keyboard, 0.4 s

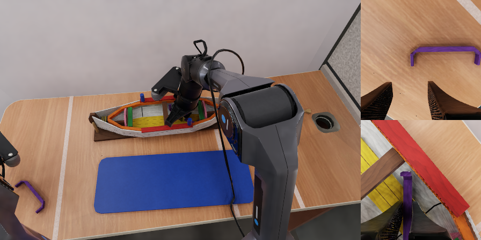R 4 615 437, -16 98 12, 58 0 82, 11. L -441 591 214, -1 100 0, 75 1 -66, 42. Camera 646, 0 83 56, 100 0 0

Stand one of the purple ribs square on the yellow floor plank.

R> d1 r1 w1 e12 z13
